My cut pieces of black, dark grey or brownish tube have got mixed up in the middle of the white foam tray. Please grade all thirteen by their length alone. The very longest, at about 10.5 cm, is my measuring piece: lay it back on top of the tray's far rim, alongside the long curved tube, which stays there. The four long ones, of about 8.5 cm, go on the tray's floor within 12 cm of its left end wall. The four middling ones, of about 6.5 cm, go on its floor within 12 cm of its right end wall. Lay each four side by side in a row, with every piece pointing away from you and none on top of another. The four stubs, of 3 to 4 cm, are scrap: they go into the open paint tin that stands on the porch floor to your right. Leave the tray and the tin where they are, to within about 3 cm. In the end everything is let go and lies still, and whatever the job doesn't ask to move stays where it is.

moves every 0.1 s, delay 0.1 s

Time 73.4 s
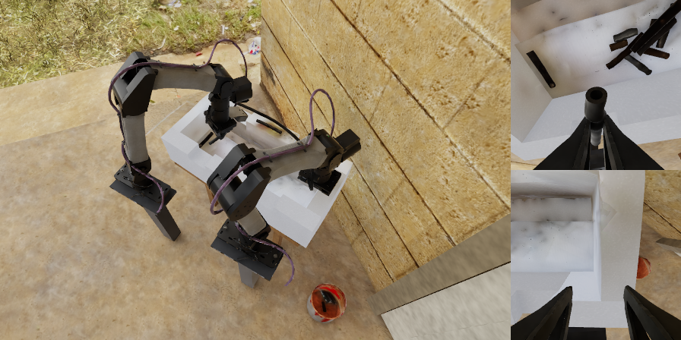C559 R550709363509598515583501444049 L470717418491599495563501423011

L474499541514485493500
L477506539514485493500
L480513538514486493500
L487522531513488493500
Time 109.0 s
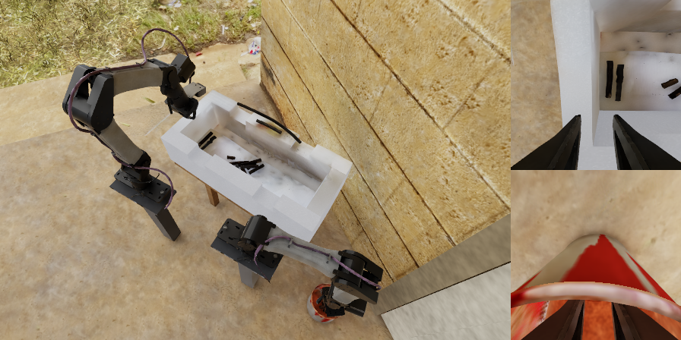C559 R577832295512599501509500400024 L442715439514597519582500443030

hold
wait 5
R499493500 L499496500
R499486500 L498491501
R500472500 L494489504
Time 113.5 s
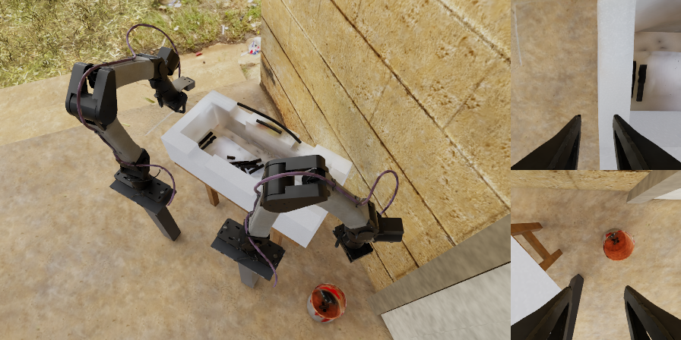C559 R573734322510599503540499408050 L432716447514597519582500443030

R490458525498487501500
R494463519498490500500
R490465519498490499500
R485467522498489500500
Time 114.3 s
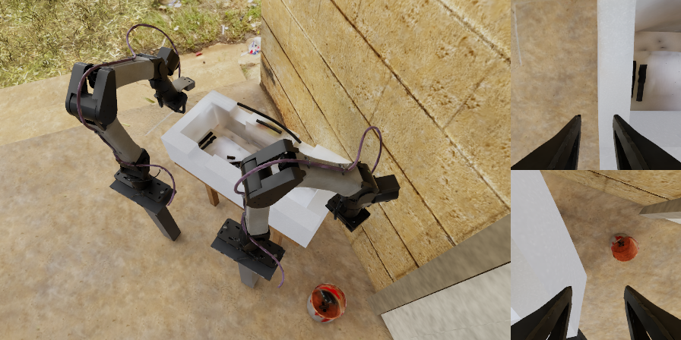C559 R567718340507600504563498423050 L432716447514597519582500443030

R473480529498490500500
R473484529498490499500
R473487528498491499500
R470491528498491499500
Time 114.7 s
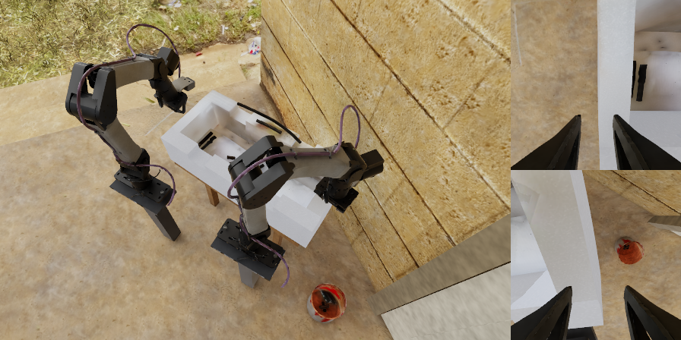C559 R559714352505600503575498434050 L432716447514597519582500443030

R467495526498492500500
R467496524498492500500
R467497524499492500500
R468497524499492499500
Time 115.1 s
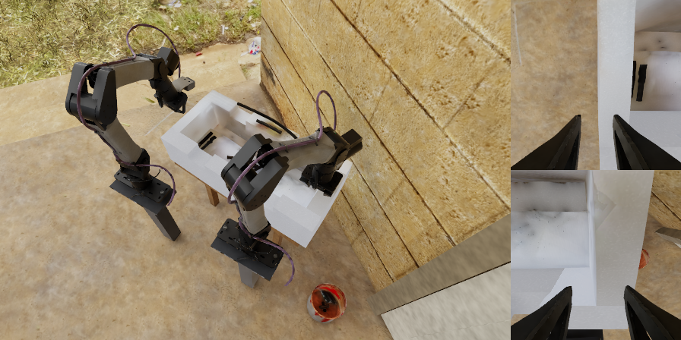C559 R550714363504600503584498446050 L432716447514597519582500443030

R468498523499492499500
R468499522499492499500
R468500522499493499500
R469501521499493499500
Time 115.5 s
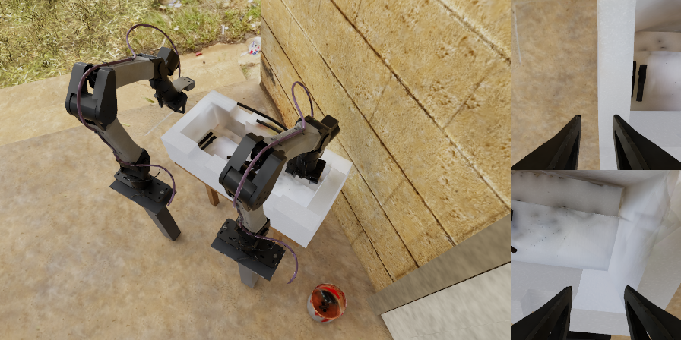C559 R539715373502600502591499458050 L432716447514597519582500443030

R469503522499492499500
R469506522499492499500
R470507521499492499500
R470507522499492499500
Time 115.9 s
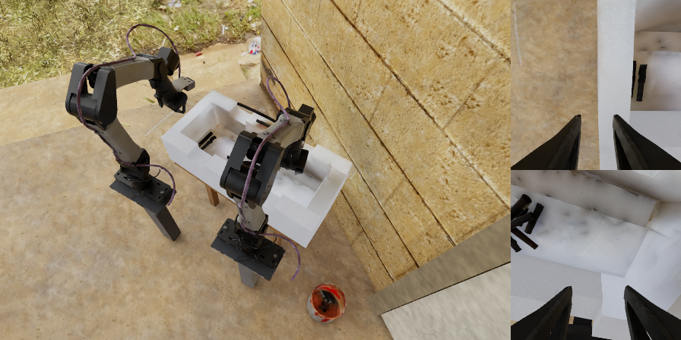C559 R528717381502600502596499472050 L432716447514597519582500443030

R470507523499492499500
R470506524500492499500
R471503527501492498500
R472501531503492498500
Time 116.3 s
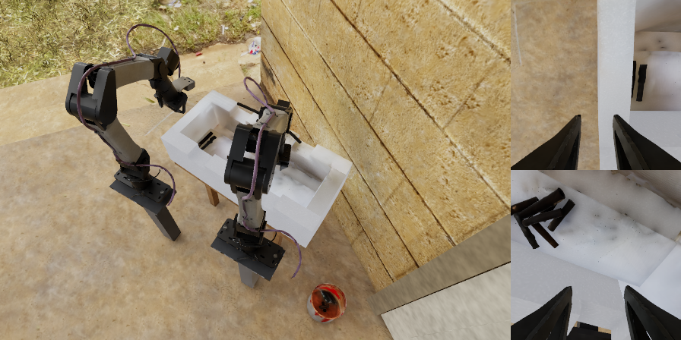C559 R516721387500600498599499485050 L432716447514597519582500443030

R473500532503492498500
R472502531502492499500
R470502531502491499500
R470502530502491500500
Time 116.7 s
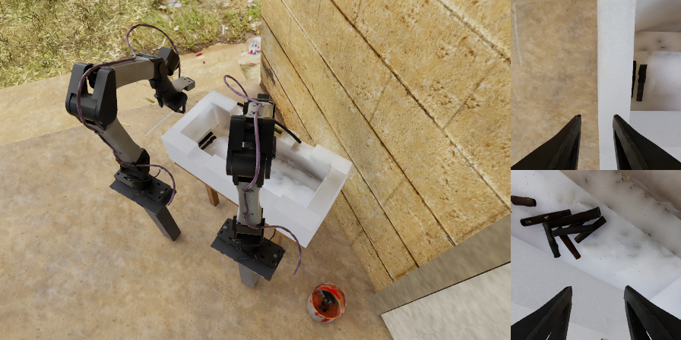C559 R505724396501600497600499498050 L432716447514597519582500443030

R469502530502491500500
R469502530502491500500
R469502530502492500500
R468504529502493500500
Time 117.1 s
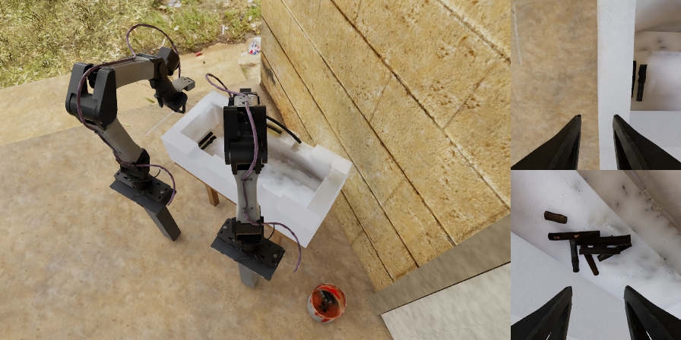C559 R495727405501600497599499511050 L432716447514597519582500443030

R470505527502496500500
R473506524502497500500
R481503518
R486504515
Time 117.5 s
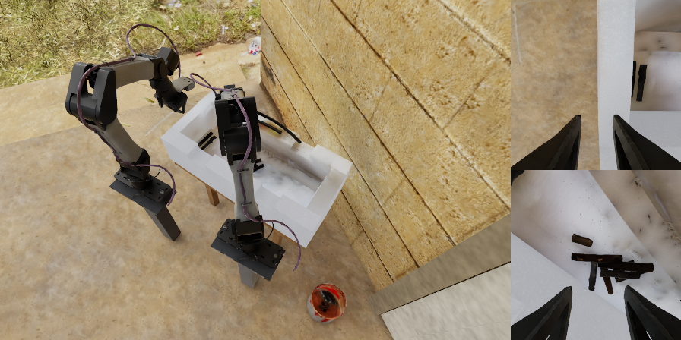C559 R485731412501600497598499519050 L432716447514597519582500443030

R489504513
R490506512
R491505510
R492503510
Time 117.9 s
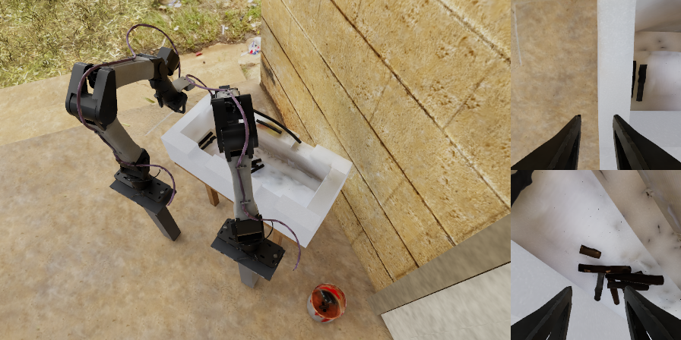C559 R482734414501600497598499519050 L432716447514597519582500443030

R493500510
R494501509
R496502507
R497504506
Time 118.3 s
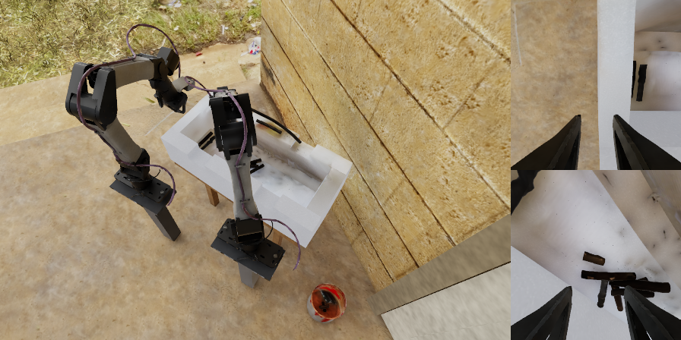C559 R481736416501600497598499519050 L432716447514597519582500443030

R498503504
R498501503
R499499501
hold
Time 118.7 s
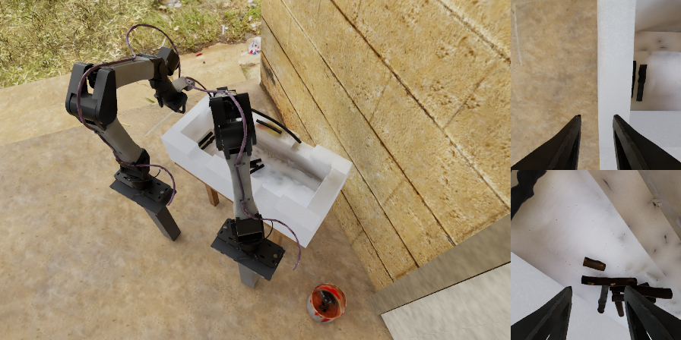C559 R480737417501600498598499519050 L432716447514597519582500443030

hold
hold
hold
hold
R498503499
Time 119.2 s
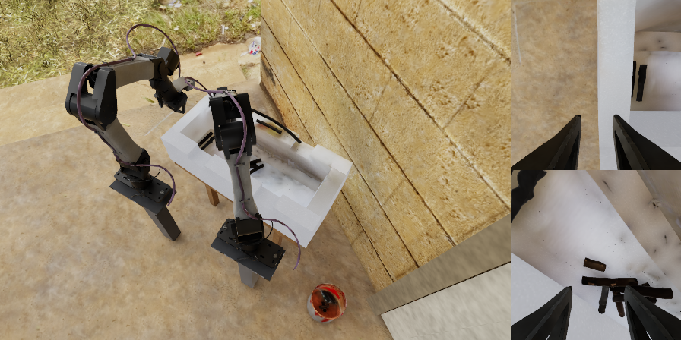C559 R480737417501600499598499518050 L432716447514597519582500443030

R498508498500502500500
R497518497500505500500
R498525496499507500500
R498524497499507500500
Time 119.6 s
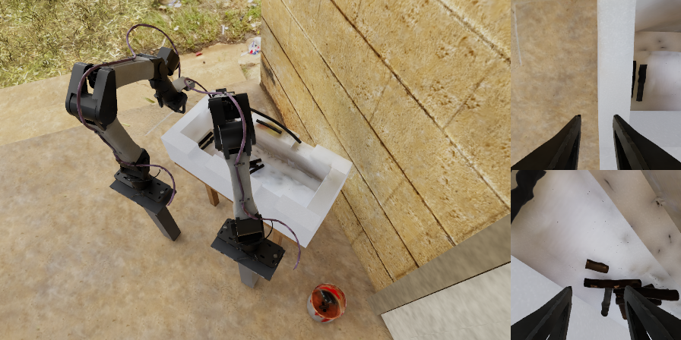C559 R479740416501600499599499515050 L432716447514597519582500443030

R499521499500505500500
R499516501501503500500
R499515502
R500513501
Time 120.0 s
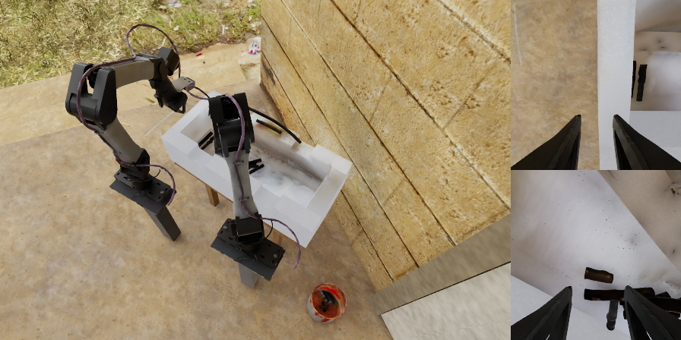C559 R479746416501600498599499511050 L432716447514597519582500443030

R500513500
R501512500
R500512500
R501510499
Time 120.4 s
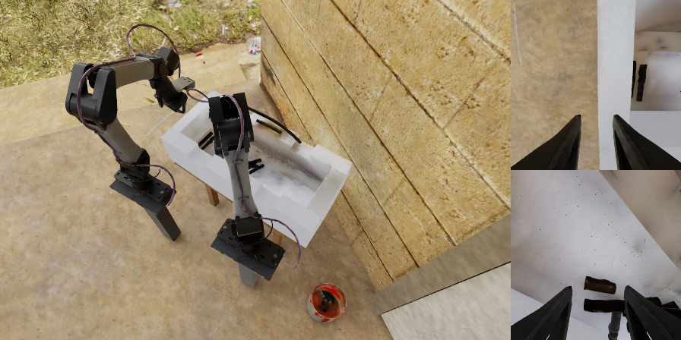C559 R479749416501600499599499510050 L432716447514597519582500443030

R501508498
R501507498
R501506498
R501506498
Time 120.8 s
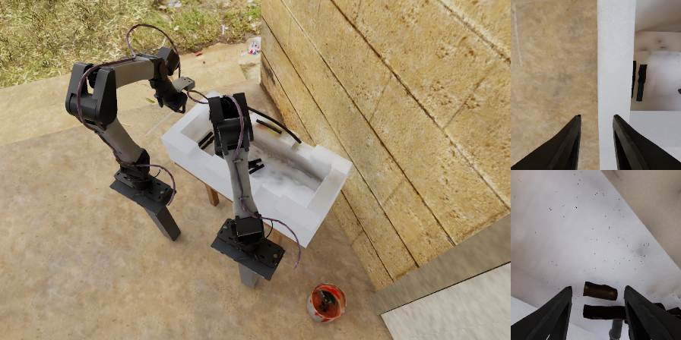C559 R479751416501600499599499510050 L432716447514597519582500443030

R501505498499500500495
R501504498499500500495
R501504497499500500495
R501504497499500500495
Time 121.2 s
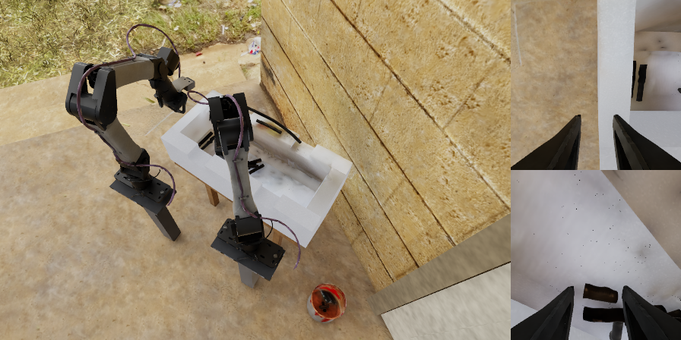C559 R479751416501600499599499510046 L432716447514597519582500443030

R501503498499500500495
R501502498499500500495
R500501499500500500495
R501501499500500500495
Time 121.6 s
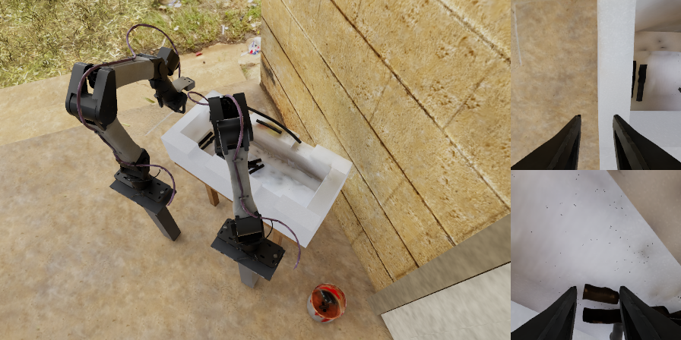C559 R479752416501600498599499510039 L432716447514597519582500443030

R501501499500500499495
R501501499500500499495
R501501499500500500495
R501501499500500500495
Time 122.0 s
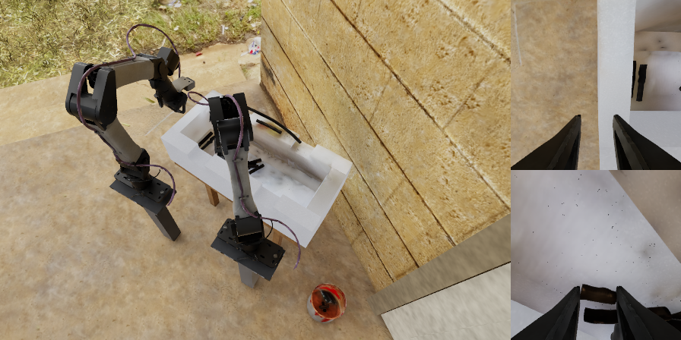C559 R478752416500600498599500510033 L432716447514597519582500443030

R501501499500500500495
R501501499500500499495
R501500499500500499495
R501500499500500500508
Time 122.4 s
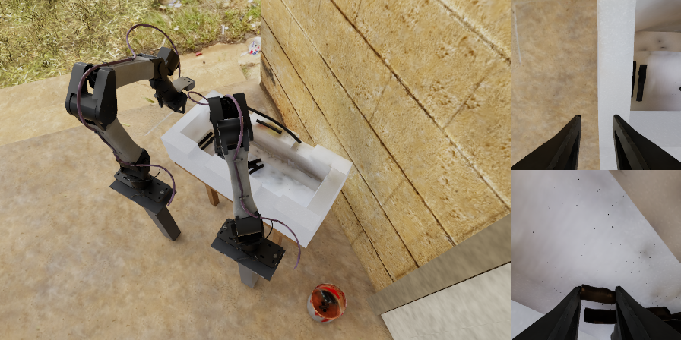C559 R478752416500600498599500510032 L432716447514597519582500443030

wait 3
R501494499
R501487499
R502473499 L505500496
R502458498 L510500493499501501500
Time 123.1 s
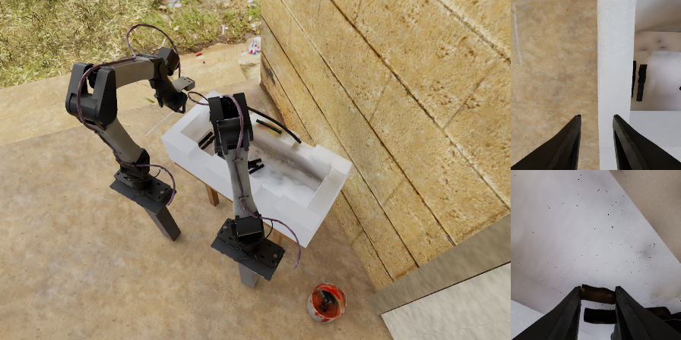C559 R479752416500600498599500510032 L432716447514597519582500443030

R502452500 L511500492
R508445502503502500500 L519499486498506501500
R514444499504504500500 L525499481496509502500
R517449494503505500500 L526499479495511502500
